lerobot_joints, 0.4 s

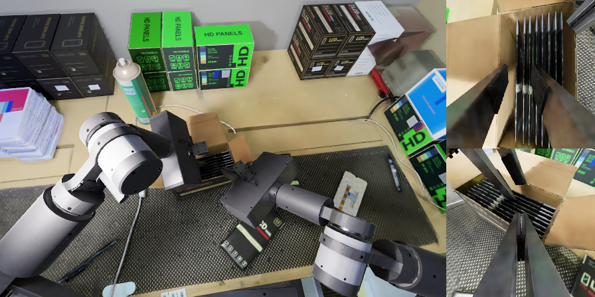R joints 157 -101 20 70 36 -59 -149, 532 51 114, 53 54 -65, 72 -69 0, 0. L joints -147 -96 135 -67 -39 84 30, 577 119 108, 27 -38 -88, -95 -24 -19, 27. Camera 334 91 630, 46 -6 -89, -5 -100 4
{"right_j1.pos": 157.1, "right_j2.pos": -100.7, "right_j3.pos": 19.5, "right_j4.pos": 69.6, "right_j5.pos": 36.2, "right_j6.pos": -59.1, "right_j7.pos": -149.1, "right_grip.pos": 0, "left_j1.pos": -147.3, "left_j2.pos": -96.4, "left_j3.pos": 134.6, "left_j4.pos": -66.5, "left_j5.pos": -39.2, "left_j6.pos": 84.4, "left_j7.pos": 30.2, "left_grip.pos": 31}

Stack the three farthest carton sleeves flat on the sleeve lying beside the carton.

{"right_j1.pos": 157.9, "right_j2.pos": -101.3, "right_j3.pos": 19.6, "right_j4.pos": 68.4, "right_j5.pos": 37.8, "right_j6.pos": -60.0, "right_j7.pos": -149.7, "right_grip.pos": 0, "left_j1.pos": -146.2, "left_j2.pos": -96.3, "left_j3.pos": 135.2, "left_j4.pos": -69.6, "left_j5.pos": -39.2, "left_j6.pos": 86.4, "left_j7.pos": 28.2, "left_grip.pos": 30}
